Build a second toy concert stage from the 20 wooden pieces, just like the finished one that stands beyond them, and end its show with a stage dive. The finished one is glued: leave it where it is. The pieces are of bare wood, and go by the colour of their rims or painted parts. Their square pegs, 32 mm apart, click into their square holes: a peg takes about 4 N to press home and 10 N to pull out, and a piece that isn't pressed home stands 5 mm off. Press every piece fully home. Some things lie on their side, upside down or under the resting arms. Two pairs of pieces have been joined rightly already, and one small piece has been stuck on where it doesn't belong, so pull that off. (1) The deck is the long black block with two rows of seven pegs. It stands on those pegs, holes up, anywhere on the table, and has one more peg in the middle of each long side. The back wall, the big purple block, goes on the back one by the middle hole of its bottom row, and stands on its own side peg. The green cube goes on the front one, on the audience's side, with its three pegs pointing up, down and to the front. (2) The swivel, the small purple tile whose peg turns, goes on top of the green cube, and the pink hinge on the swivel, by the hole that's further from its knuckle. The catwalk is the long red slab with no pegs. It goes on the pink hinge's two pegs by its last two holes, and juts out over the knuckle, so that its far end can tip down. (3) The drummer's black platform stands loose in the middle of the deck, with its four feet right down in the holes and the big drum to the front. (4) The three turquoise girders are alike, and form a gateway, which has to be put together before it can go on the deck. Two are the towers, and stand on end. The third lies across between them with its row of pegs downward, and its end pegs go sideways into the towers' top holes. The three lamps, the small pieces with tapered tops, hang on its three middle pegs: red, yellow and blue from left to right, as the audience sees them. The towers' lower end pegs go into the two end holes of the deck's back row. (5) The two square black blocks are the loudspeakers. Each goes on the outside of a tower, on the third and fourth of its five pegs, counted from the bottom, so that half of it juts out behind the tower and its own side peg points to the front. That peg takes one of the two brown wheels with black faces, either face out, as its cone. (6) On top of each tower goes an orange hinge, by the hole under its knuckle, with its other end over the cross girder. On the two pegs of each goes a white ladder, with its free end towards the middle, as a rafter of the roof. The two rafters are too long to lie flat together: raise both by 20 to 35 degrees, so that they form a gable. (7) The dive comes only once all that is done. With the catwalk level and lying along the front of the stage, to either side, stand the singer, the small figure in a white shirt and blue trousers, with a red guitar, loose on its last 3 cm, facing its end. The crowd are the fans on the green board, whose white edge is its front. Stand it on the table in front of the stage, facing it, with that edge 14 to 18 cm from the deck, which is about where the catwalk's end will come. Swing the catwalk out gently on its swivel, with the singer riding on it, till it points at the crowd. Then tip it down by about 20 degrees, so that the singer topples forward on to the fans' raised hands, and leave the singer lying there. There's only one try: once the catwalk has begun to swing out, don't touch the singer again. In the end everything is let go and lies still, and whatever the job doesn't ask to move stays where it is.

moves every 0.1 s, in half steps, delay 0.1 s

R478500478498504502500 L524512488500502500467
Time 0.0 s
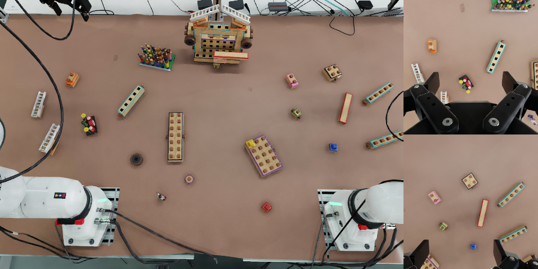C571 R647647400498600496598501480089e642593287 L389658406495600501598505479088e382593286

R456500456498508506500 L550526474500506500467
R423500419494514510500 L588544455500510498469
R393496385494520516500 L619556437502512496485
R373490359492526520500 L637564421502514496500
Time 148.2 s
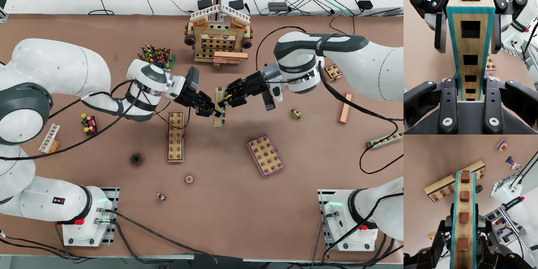C571 R509705356413544477498451413056e618599295 L512716349586543474499450414032e397603306

R504494496500500500460
R504494496500500500460
R504496496500500500462
R504500498500500498468
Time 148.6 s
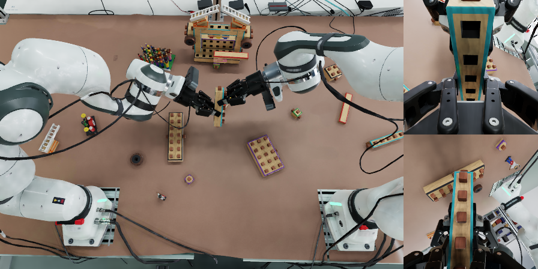C571 R508704355413544477498451413032e618599294 L511716349586543474499450414032e397603306

R504500498500500498468
R504500498500500498468
R504500498
R504500498
R504502498
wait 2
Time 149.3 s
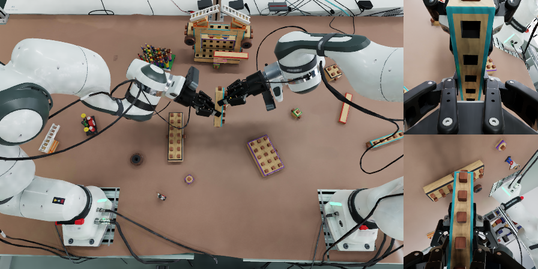C571 R509704355413544477498451413032e619599294 L512715349586543474499450414032e397603306

hold
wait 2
L498500500500500500519
L496498500500500500519
L496498500500500500519
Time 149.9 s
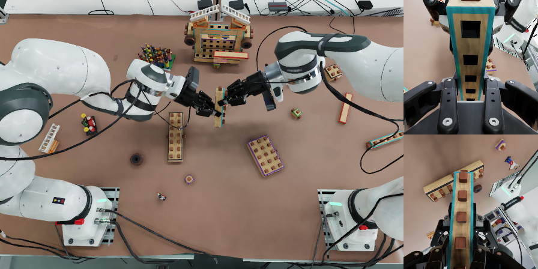C571 R509704355413545477497451413032e619599294 L512715348586543474499450414039e397603306

L496498500500500500512
R498498496 L496498502
R498498494 L496500502
R496498496 L496500502
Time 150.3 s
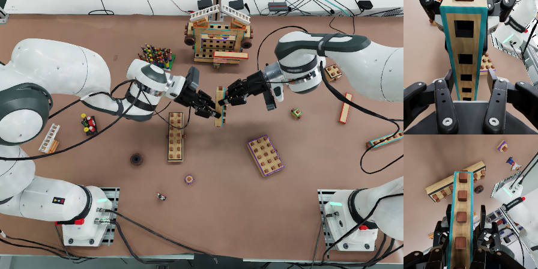C571 R509704356414545478497451413032e619599294 L512715348586543473498449414051e397603306

R496498496 L496500502
R496496496 L496500502
R496496496 L496500502
R498496498
R498496498
hold
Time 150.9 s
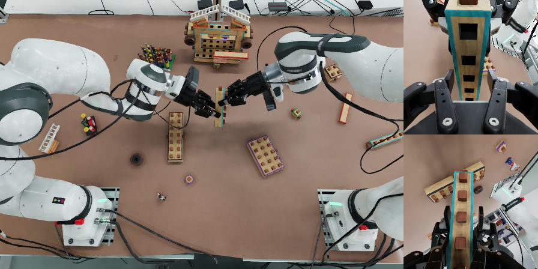C571 R509704355414545477497451413032e619599294 L512715349587543474499449414051e396603305

hold
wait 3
R532502502 L474488508
R566502503 L448476516
R616504513500500492490 L406468529502502504500
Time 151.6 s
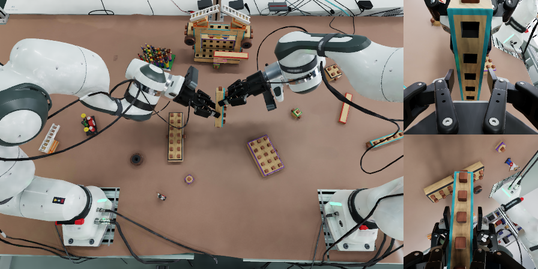C571 R510704355414545477498451413032e620598294 L510714349587543474499449414051e396602304

R656504523500502484490 L374468537502502508500
R678500529498502478490 L350476543504502512500
R682496529498502474490 L342486543504502516500
R680498527498502472490 L340496541504502518500
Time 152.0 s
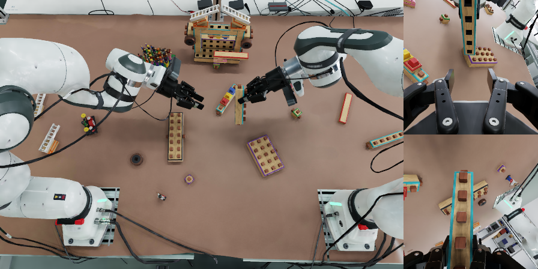C571 R532707359419554476494451413032e626596291 L492710357586545475500451413051e391598299

R676500527498502470490 L344500543504502520500
R672504525498500468490 L346502545504502522500
R670506527498500466490 L348502547504502522500
R670506529498500464490 L350504549506502524500
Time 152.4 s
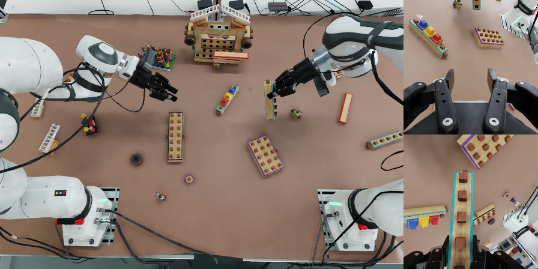C571 R560707364430567475485452413032e634593286 L467710364581554477505454411051e385595293

R668506531498500462490 L350504551506502524500
R666504535498500462490 L350502553506502524500
R664502539498500462490 L352500559506502524500
R664502543498500460490 L351498563506502524500
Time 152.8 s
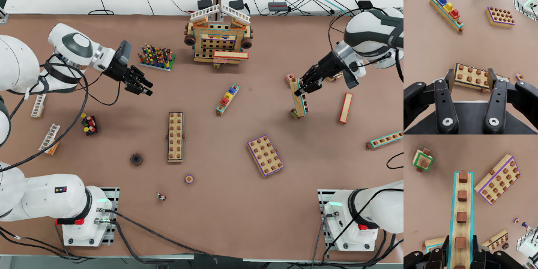C571 R591710369449582474474457414032e639592284 L439711372572566479512459410051e381594291

R666504545498500460490 L351500567506502524500
R666504545498500458490 L351500569506504526500
R666506545498500458490 L349502571506504526500
R666510547498498458490 L349504573504504526500
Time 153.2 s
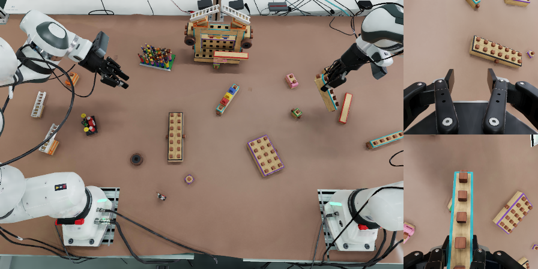C571 R615710373467591475465463414032e641592284 L417710379564575482517464408051e378594290

R668514549496498458490 L349508575504504524500
R670518551496498456490 L349514577504504524500
R670522555494498456490 L347518581504504522500
R670526555494498458490 L345520581502504522500
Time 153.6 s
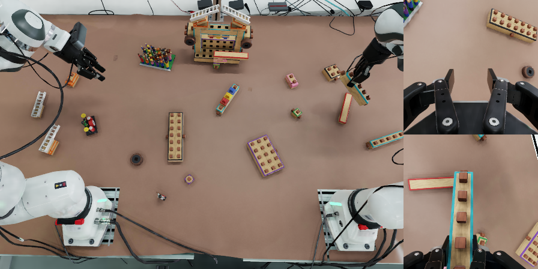C571 R645710379493597476456475414032e643593286 L391709388552584487522471407051e374595293

R672526557494498458490 L343520583502504522500
R674528559494498458490 L341520583502506522500
R676528561496498460490 L341520585502506520500
R673536563498498460490 L343522583502506518500
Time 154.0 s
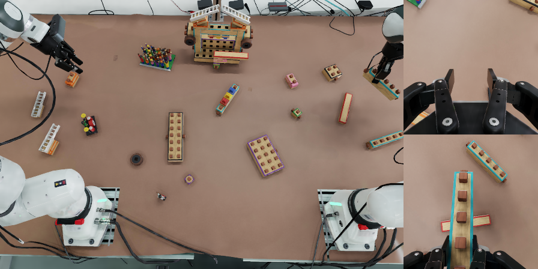C571 R672711383514596474451484414032e643595293 L367709396542590489527476407051e369598299

R673542563498498460490 L345522581504508516500
R658578557498496462490 L361524575502510514500
R642610553496496462490 L375524569502510512500
R610648547496496468490 L400524561500510510500
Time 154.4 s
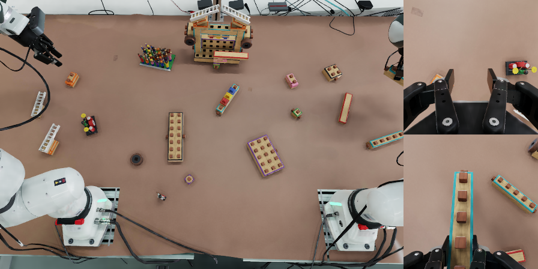C571 R696717389532592476448495415032e644600303 L345709404536593492529480406051e363602305

R584672541496496472490 L416524555500510508500
R562670534494496480490 L446524542500510506500
R552656530494496488490 L466522532500510504500
R542630528496494492490 L482522524498510504500
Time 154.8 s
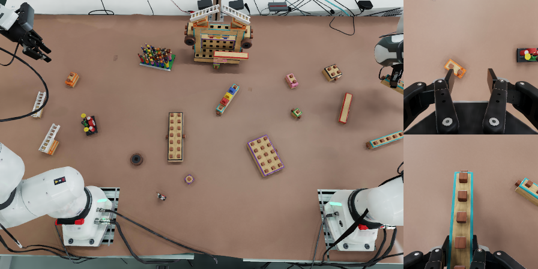C571 R705740391541588475448500415032e643609316 L337710408533594492530482406051e360606309

R536608526498496496490 L488520520498512504500
R524580522 L488520518498510502500
R514560520 L490520518498510502500
R506546518 L492520518500508502500
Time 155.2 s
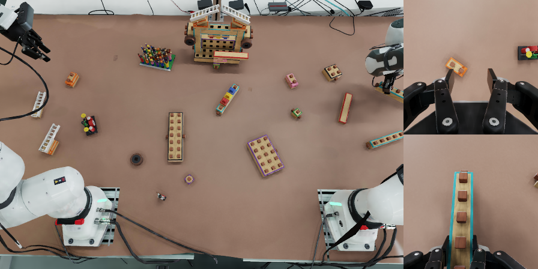C571 R710752392544586475448501414032e643617324 L336710409533594491528481406051e359607311

R502540516 L494516516500506502500
R500538514 L498508512
R500538514 L500498506
R502538512 L500494500
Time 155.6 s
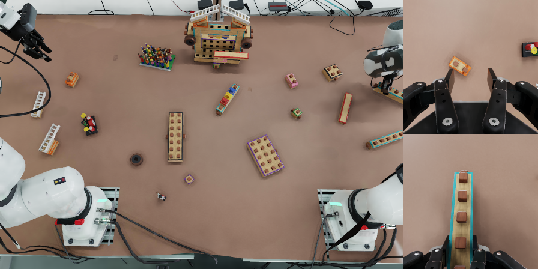C571 R710753393544586475448501414032e643618325 L335713411532594490526481405051e359609313

R502538512 L500492496
R502536512 L500494494
R502534512 L500496494
R502532514 L500496494
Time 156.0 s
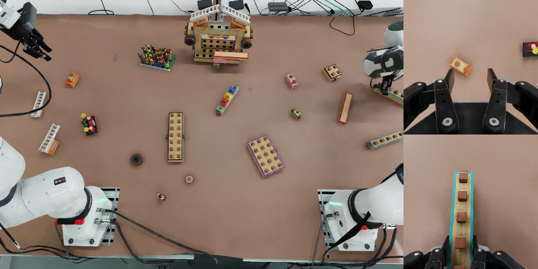C571 R710754393544586475449501414032e643619326 L335713411532594490526482405051e359610314

R500532514 L500496494
R500528512 L500496494
R500522508 L500496494
R500512504 L500498494
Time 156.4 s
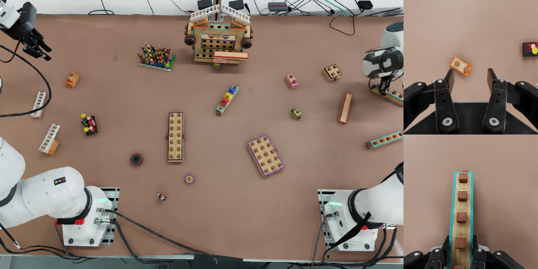C571 R710758394544586475448501414032e643621328 L335712411532594490526482405051e359609314

L500500494
L500502494
L502504494
L502504496
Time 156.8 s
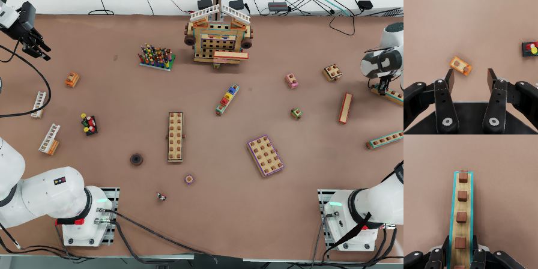C571 R710758395543586475449501414032e643622328 L335712411532594490526482405051e359609313

L502502498
hold
hold
hold
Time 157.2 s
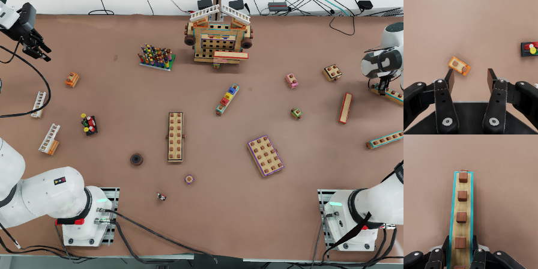C571 R710758395543587475449500414032e643622328 L335712410532594490526481405051e359609313

hold
R500500500500500500519
R500500500500500500519
R500500500500500500519
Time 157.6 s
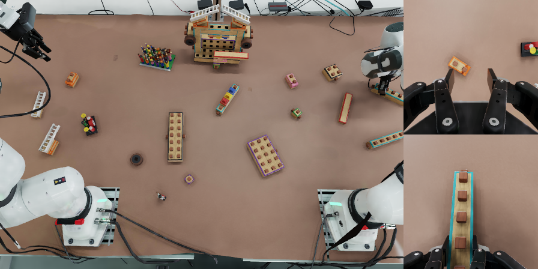C571 R710758395543587475449500414035e643622328 L335712410532594490526481405051e359609313

R500500500500500500513
hold
hold
R490476506 L520504480502502502525
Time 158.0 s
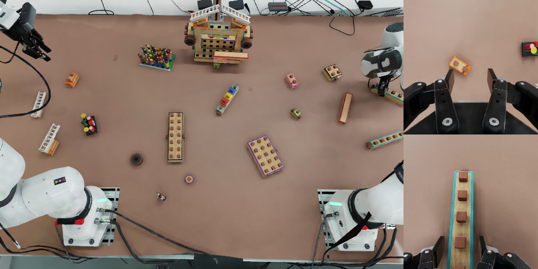C571 R710758395543587475449500414051e643622328 L335712411532594490526482405051e359608312

R480454512 L540508458502504506525
R480408512 L575512423504506512523
R480366506 L599510395504510518511
R486328496502500508500 L617508371506512522500
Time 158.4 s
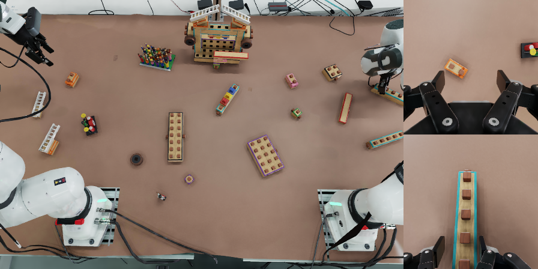C571 R709754397543587475450501414051e643620327 L340715406529595491524484404076e362605308

R492306488508500518500 L623506355508510526500
R500308476516502532500 L623508349508510530500
R504318468524502542500 L619508349508510532500
R522360452524502542500 L617510351508510534500
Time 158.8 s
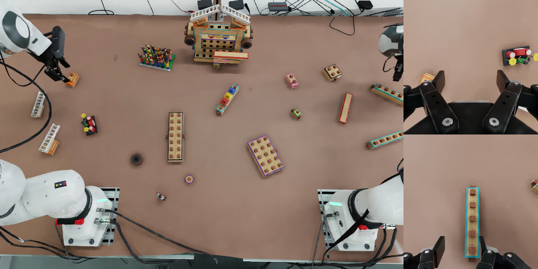C571 R709729400535591480450501413051e645610316 L358717388516598492518489402075e373595291

R534398438522500538500 L613510357510510534500
R532440438514500528500 L611508363510510534500
R524470446508500520500 L609508367510512536500
R504488464504500512500 L607506369510512536500
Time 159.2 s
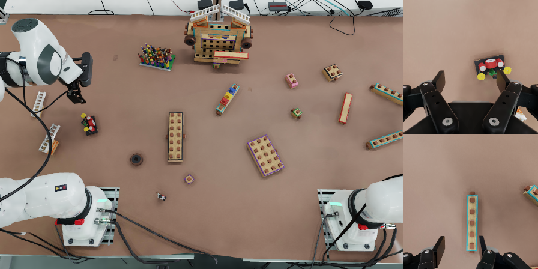C571 R717714394518598491449501414051e651601304 L377721367499600494511494401075e382591270

R490494480500500506500 L605504373510512536500
R482494488 L605504377510512536500
R480492492 L603502379510512536500
R482492490 L603502379510510536500
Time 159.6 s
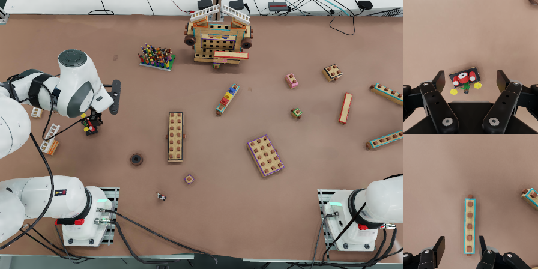C571 R719714392515599492450500414051e652600302 L395724346481598497502498400075e388592251

R484492490 L603500381508510536500
R484490490 L607508383506510532500
R486490490 L611518383504508530500
R490490490 L605548395502506526500
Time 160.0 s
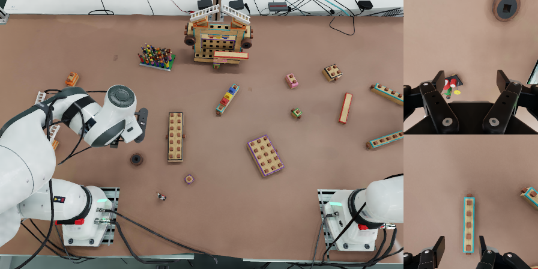C571 R717713392514599492450500413051e652600301 L412727326460591505493502400075e390595241

R494492492 L603576403498504522500
R498496496 L587598427492500514500
L576612447488498506500
L558606468484494498500
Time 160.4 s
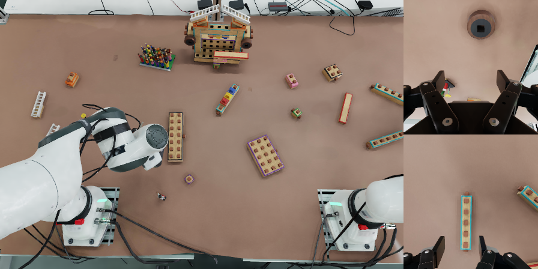C571 R716712391513599492450500413051e652599300 L418736315449585513486507401075e393594246

R504504502 L546596476482490492500
R504502502 L542566480484488490500
R506502502 L540538486488488492500
R506502502 L538514496494490494500
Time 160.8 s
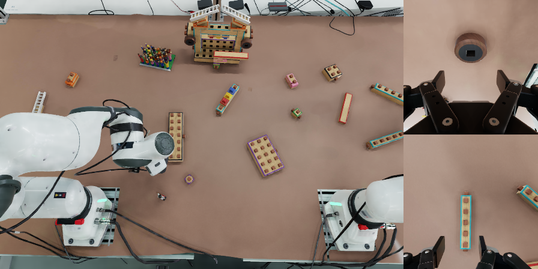C571 R716712391513599492449500414051e652599300 L420749311448585508487501401075e397592271

R506502502 L536500508500494496500
R506502502 L530494512502496496500
R506502502 L528492512504496496500
R506502502 L522494508
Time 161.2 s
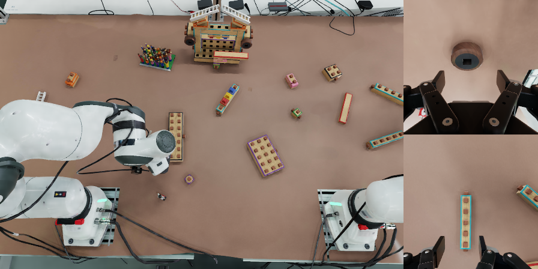C571 R716712391513599492449500414051e652599300 L422750311450586505488499401075e397593277

R506502502 L514496504
R506502502 L506500498
R506502502 L502500496
R504502502 L500502494
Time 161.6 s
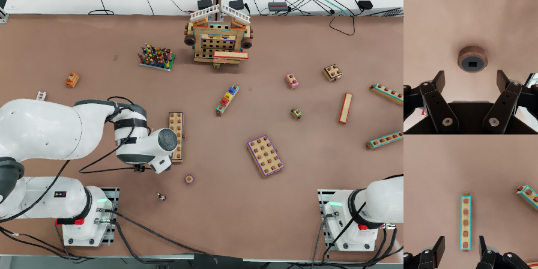C571 R716712391514599492449500414051e652599300 L425750312451587506490501401075e397593277

R504502502 L500502494
R504502502 L500502496
R504502504
R502500504
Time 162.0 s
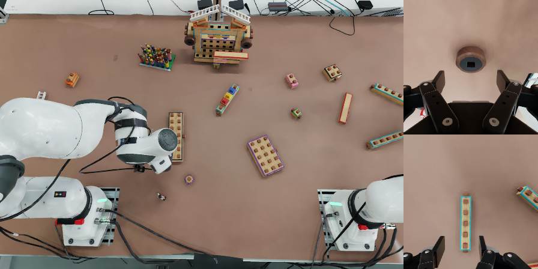C571 R716712390514599491449500414051e652599300 L424750312451587505490500401075e397593278

R504500504
R502498504
hold
hold
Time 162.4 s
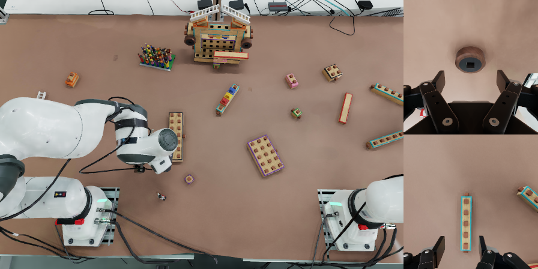C571 R717712391514599492449500414051e652599300 L425750311451587505490500401075e397593278

hold
L492514502
L482530502
L476544500
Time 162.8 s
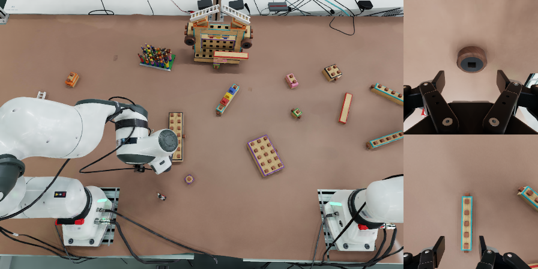C571 R717712391514599492449500414051e652599300 L424750312450587507489502401075e397593280

L472554492492496500500
L476552484490496498500
L482546482490496498500
L494530486494498496500
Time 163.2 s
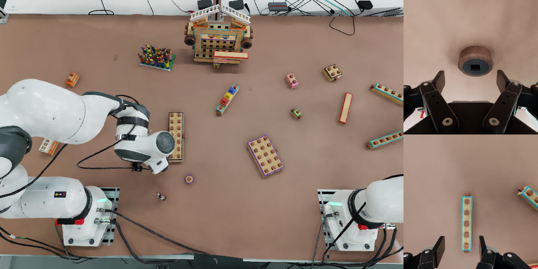C571 R717712391514599492449500414051e652599300 L420756313449586507489502401075e396596290

L504516492
L508506496
L508502500
L506502500
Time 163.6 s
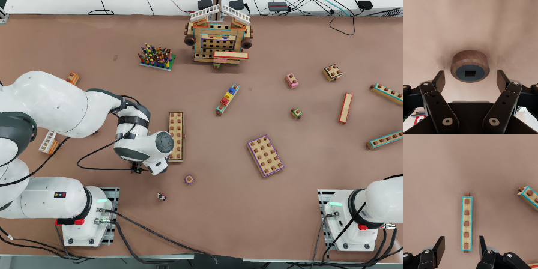C571 R717712391514599492449500414051e652599300 L419759312449586505490500401075e395598295

L504502500
hold
hold
hold
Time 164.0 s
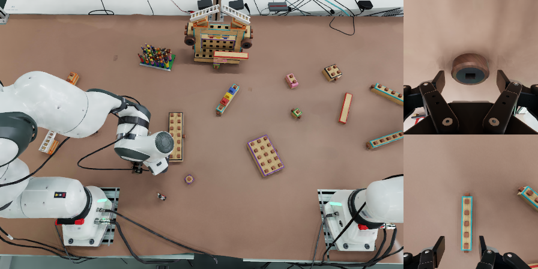C571 R717712391514599492449500414051e652599300 L420759312450587505490500401075e395598295

L496498500
L494498500
L494498500
L494498500
L494498502
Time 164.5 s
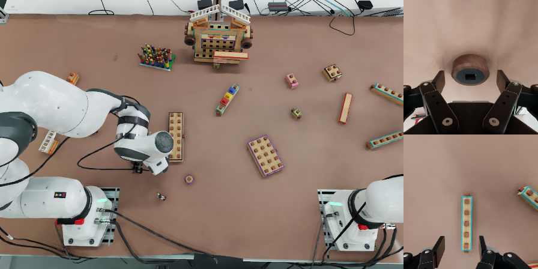C571 R717712391514599492449500414051e652599300 L420759312451587505490500401075e395598295

L496498502
L498498504
hold
hold
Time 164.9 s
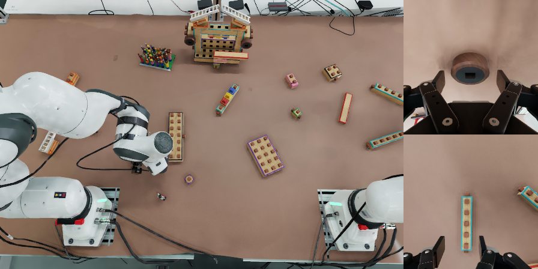C571 R717712391514599492449500414051e652599300 L420759312451587505490500401075e395597294

hold
hold
L500500498498500500460
L500500498498500500460
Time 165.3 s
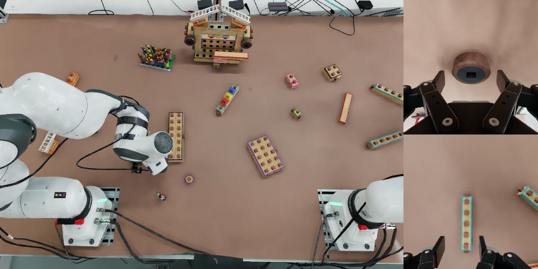C571 R717712391514599492449500414051e652599300 L420759312451587506490501401075e395597294

L500500498498500500460
L500500498498500500460
L500500498498500500460
L500500498498500500460
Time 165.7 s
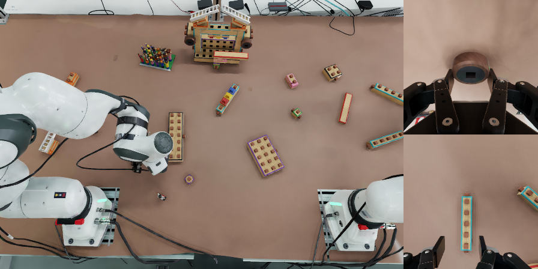C571 R717712391514599492449500414051e652599300 L420759312451587506490501401051e395597294

L500500498498500500460
hold
hold
hold
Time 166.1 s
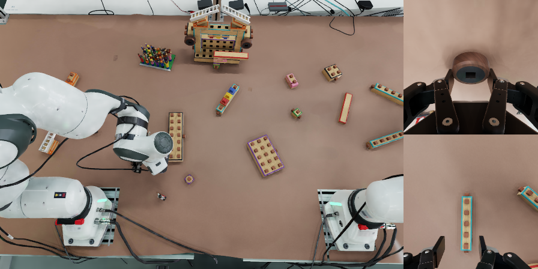C571 R717712391514599492449500414051e652599300 L420759312451587506489500401051e395597293

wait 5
L502468500
L504438502
L524396520502510498490
L534366544508520496490
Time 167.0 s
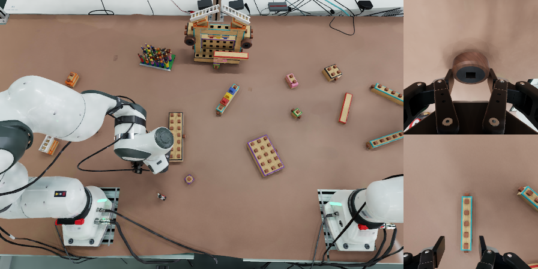C571 R717712391514599492449500414051e652599300 L422755309452588497492493401051e395596287

L563376573512538494490
L591394585512548492490
L623434579502552492490
L647468567490550490490
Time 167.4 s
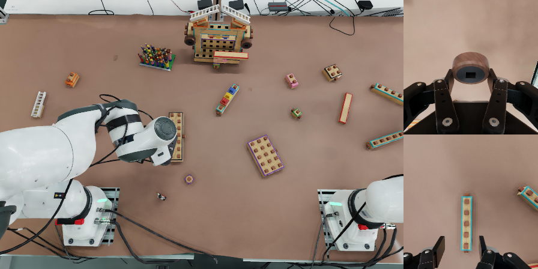C571 R717712391514599492449500414051e652599300 L434737321459590512470500405051e397592263

L659496567482550490490
L667512567476552488490
L671520569474554488490
L671522573476556488490
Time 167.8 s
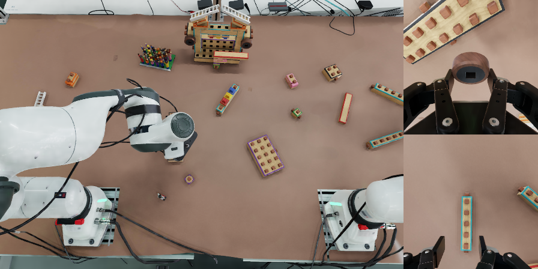C571 R717712391514599492449500414051e652599300 L456734332469593521443500418051e397594276

L669522579482558490490
L667520579486562492490
L667518579492564494490
L667514581498564494490
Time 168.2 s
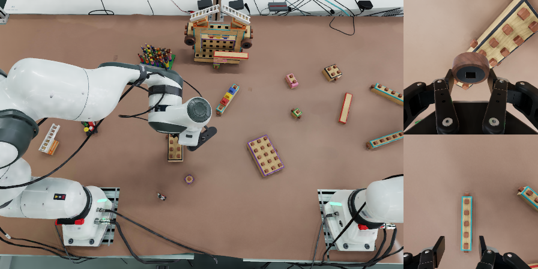C571 R717712391514599492449500414051e652599300 L480735343483596523419499442051e399601299

L667514587502564494490
L667514589506564496490
L667518593508564496490
L667522593510564498490
